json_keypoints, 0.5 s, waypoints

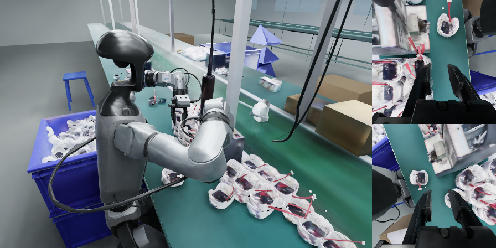R 218 -92 168, 4 49 -87, 92 -37 -16, 32. L 217 133 156, -16 -43 -89, -98 15 10, 31. Camera -50 -572 583, 34 80 -50, 92 -39 0
{"right": {"points": [212.4, -150.3, 272.1, 193.6, -82.0, 171.9, 241.5, -101.2, 163.4]}, "left": {"points": [235.5, 185.5, 262.6, 191.7, 137.4, 158.5, 241.8, 129.6, 153.5]}}

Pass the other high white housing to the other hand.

{"right": {"points": [212.1, -150.8, 272.3, 193.7, -82.5, 171.9, 241.0, -101.6, 163.6]}, "left": {"points": [262.6, 194.4, 260.8, 224.5, 149.0, 153.4, 275.0, 154.7, 145.4]}}
